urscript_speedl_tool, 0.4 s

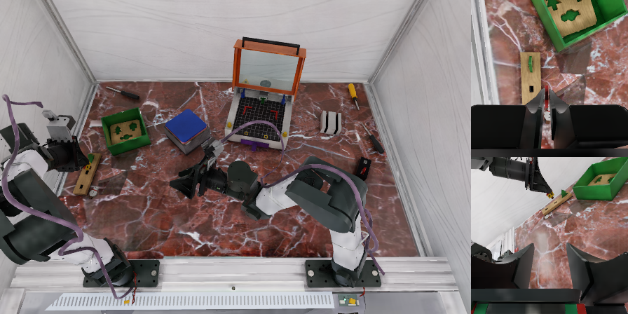R -152 718 357, -93 -2 36, 30 50 81, 50. L -461 762 438, 15 71 69, 99 -11 -10, 4. Camera 857, 1 86 51, 100 -1 0

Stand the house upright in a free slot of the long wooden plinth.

speedl(in_tool([0.003, -0.003, 0.000, 0.01, 0.01, -0.01]), a=5) # right
rq_move(112) # right
speedl(in_tool([-0.059, 0.014, 0.038, -0.04, -0.04, -0.05]), a=5) # left
rq_move(255) # left
